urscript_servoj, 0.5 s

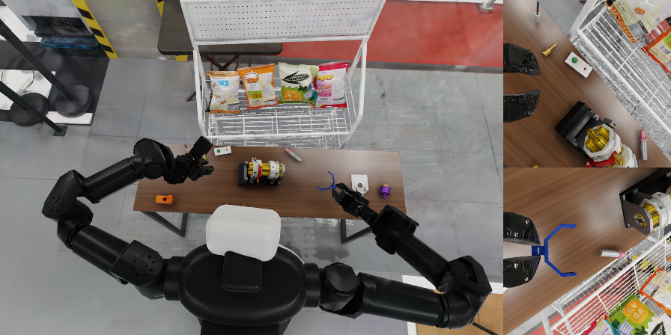R joints 104 -80 -65 -125 -31 10 0, 380 -348 109, 64 31 -70, 74 -51 45, 14. L joints -78 66 -79 -124 110 59 37, 426 175 188, 40 -23 -89, -66 -74 -10, 20. Camera 4 -26 1327, 35 2 -94, 5 -100 -1
servoj([1.8070, -1.3958, -1.1349, -2.1764, -0.5477, 0.1788, 0.0000]) # right
rq_move(220) # right
servoj([-1.3642, 1.1496, -1.3839, -2.1575, 1.9214, 1.0228, 0.6399]) # left
rq_move(204) # left

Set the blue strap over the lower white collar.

servoj([1.8486, -1.4088, -1.0911, -2.1481, -0.1841, -0.0021, -0.1597]) # right
rq_move(255) # right
